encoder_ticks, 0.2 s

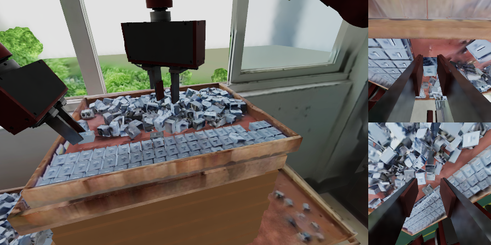R joints 48 110 -11 -32 -43 -113 -83, 461 -54 76, 3 -2 -100, -64 -76 -1, 33. L joints -45 66 15 -81 38 -81 32, 439 149 19, 2 -41 -91, 100 4 1, 19. Torso joints 331. Base. Head -14 30. Camera 85 -11 216, 85 -18 -49, -22 -98 -2
2594,3302,1918,1683,1559,766,1106,33,1532,2802,2219,1127,2479,1130,2412,19,331,0,0,2048,1889,2388

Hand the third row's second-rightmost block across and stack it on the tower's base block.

2607,3222,1912,1575,1564,789,1019,33,1532,2802,2219,1127,2479,1130,2412,0,331,0,0,2048,1889,2387
